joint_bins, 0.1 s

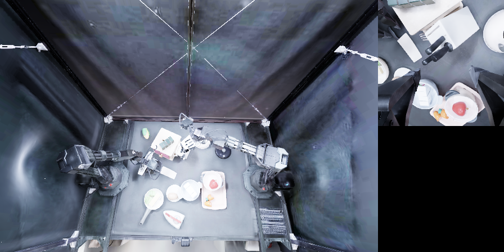R joints -20 11 -16 2 77 35, 152 -10 236, 7 28 -96, 58 -79 -19, 67. L joints 35 -6 65 -76 29 123, 64 196 14, -21 -57 -79, 93 -36 1, 41. Camera -167 10 1132, 44 -2 -90, 1 -100 3

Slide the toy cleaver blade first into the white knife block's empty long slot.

128 128 128 128 128 128 252 128 128 128 128 128 128 157
